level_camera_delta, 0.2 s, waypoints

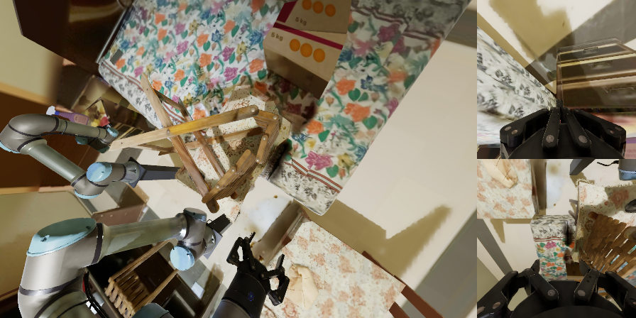R -44 454 -191, 25 88 40, -82 -3 58, 87. L -1486 1000 454, -21 75 63, -95 0 -32, 0. Camera 1458, -27 96 10, 96 27 0

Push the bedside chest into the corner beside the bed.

R500500500500500500501 L499496511501500501500
